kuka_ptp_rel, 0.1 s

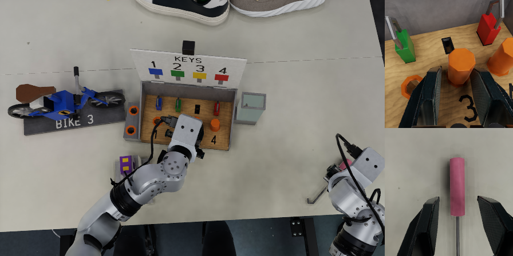R joints -7 -51 -36 7 112 72 -77, 229 -389 43, 36 -35 -86, -71 -71 -1, 39. L joints -46 9 -41 3 -58 46 47, 357 -57 49, 78 -30 -55, -37 -93 -2, 27. Camera 133 -46 835, 27 -1 -96, -3 -100 0

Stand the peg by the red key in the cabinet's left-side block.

R: GRIP(40.3)
L: PTP_REL {A1 0.27, A2 0.16, A3 0.27, A4 -1.13, A5 -0.57, A6 0.74, A7 0.83}
L: GRIP(26.2)
